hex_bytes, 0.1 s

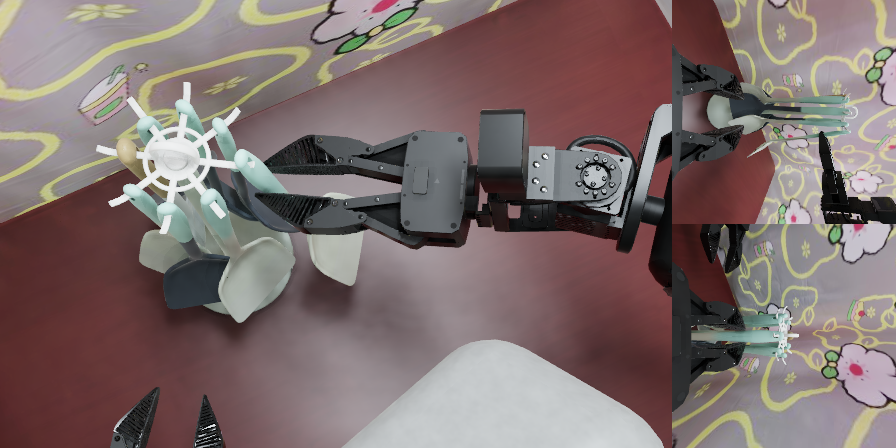R -53 667 179, -97 24 11, 11 -1 99, 19. L -145 791 2, 14 24 96, 99 0 -15, 40. Camera 1017, 0 98 21, 100 0 0

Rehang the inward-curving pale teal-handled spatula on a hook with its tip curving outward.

7F7802850800877805FFF8008008008008008008CB
